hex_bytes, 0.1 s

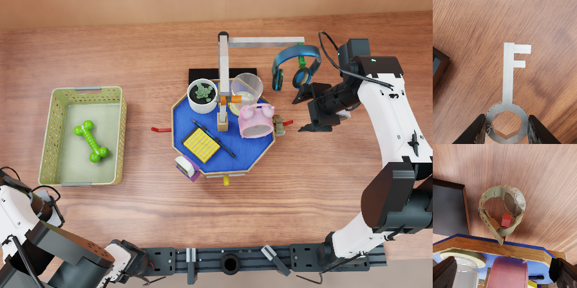R 204 730 318, -49 87 3, 15 11 -98, 73. L -427 816 62, -8 99 -14, -57 7 82, 31. Camera 895, -1 95 32, 100 1 0

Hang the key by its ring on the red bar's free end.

80080080080080080038476680979C7F57B4844FFF
